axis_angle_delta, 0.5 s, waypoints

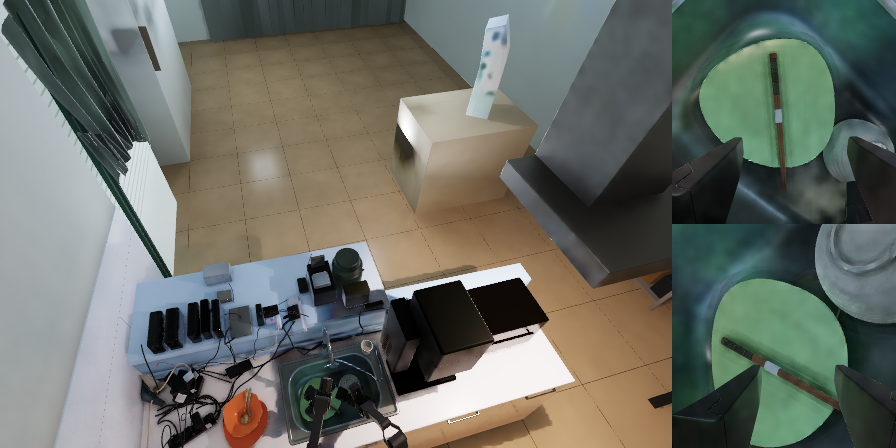R 478 -65 -21, 53 35 -77, -39 -71 -59, 38. L 472 77 117, 40 7 -91, 62 -75 22, 55. Camera -65 126 2064, 64 -16 -75, -25 -97 0

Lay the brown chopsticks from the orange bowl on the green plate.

right position: 0.1 -1.6 5.9; rotation: -0.01 -0.01 -1.00 2.5
left rotation: -0.02 -0.71 0.71 0.1; gripper: 5.6
